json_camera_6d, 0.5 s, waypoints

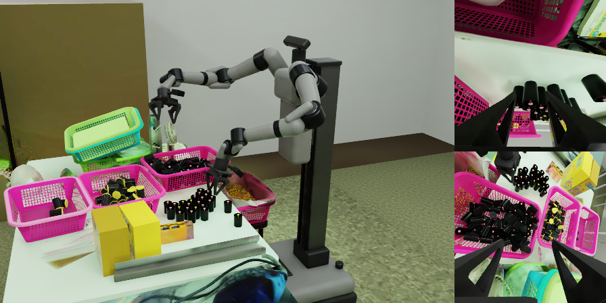R -260 -136 1928, 11 96 -27, -67 -13 -73, 83. L -57 153 1810, -30 94 16, 50 30 -81, 52. Camera 807, 0 -94 -34
{"right": {"position": [-0.260, -0.136, 1.928], "rotation": [0.732, -0.263, -0.629, -0.672, -0.126, -0.730], "gripper": 0.083}, "left": {"position": [-0.057, 0.153, 1.810], "rotation": [0.813, 0.164, 0.559, 0.499, 0.299, -0.814], "gripper": 0.052}}

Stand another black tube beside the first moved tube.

{"right": {"position": [-0.260, -0.137, 1.928], "rotation": [0.729, -0.264, -0.632, -0.675, -0.124, -0.727], "gripper": 0.084}, "left": {"position": [-0.068, 0.164, 1.807], "rotation": [0.809, 0.167, 0.564, 0.505, 0.294, -0.812], "gripper": 0.051}}
